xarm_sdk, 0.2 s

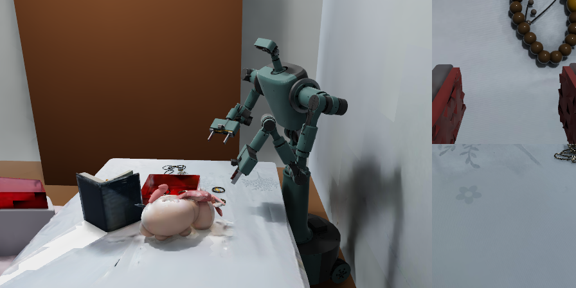R 331 -124 132, 66 59 -46, 67 -75 0, 86. L 436 367 132, 48 -16 -86, -32 -95 0, 29. Camera 1020 1740 837, -32 -88 -34, -94 34 0
right.set_servo_cartesian([331.2, -124.5, 132.3, -179.7, -62.4, 41.6])
right.set_gripper_position(849)
left.set_servo_cartesian([435.9, 366.5, 132.3, 179.8, -30.4, -18.5])
left.set_gripper_position(291)

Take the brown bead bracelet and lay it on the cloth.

right.set_servo_cartesian([331.2, -124.4, 132.3, -179.6, -62.4, 41.5])
right.set_gripper_position(840)
left.set_servo_cartesian([435.7, 367.0, 135.9, 179.8, -30.0, -18.3])
left.set_gripper_position(290)
